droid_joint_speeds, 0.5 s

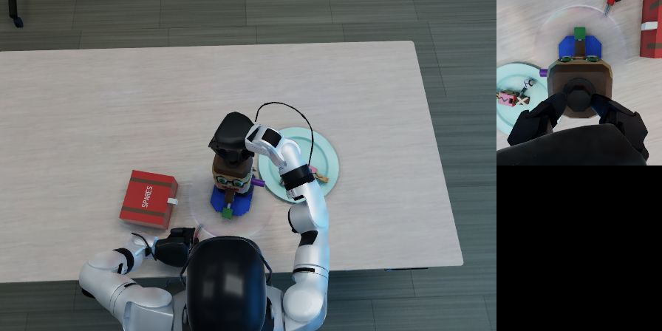R joints -84 -28 34 44 -29 -35 40, 359 -3 225, -10 1 -100, 23 97 -2, 27, tips -9 65 130, -10 99 129, -47 40 57. L joints -44 53 -98 24 92 33 77, 196 116 13, 62 -40 -67, -54 -84 0, 15, tips 2 72 121, 1 95 127, 45 46 56. Camera 28 -32 1064, 34 -1 -94, -1 -100 1

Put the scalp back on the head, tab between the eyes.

[0.04, 0.01, 0.02, 0.04, -0.05, -0.03, -0.08, 1.00, 0.000, 0.000, 0.000, 0.000, 0.000, 0.000, 0.000, 0.000, 0.000, 0.00, 0.00, 0.00, 0.00, 0.00, 0.00, 0.00, 1.00, 0.000, 0.000, 0.000, 0.000, 0.000, 0.000, 0.000, 0.000, 0.000]
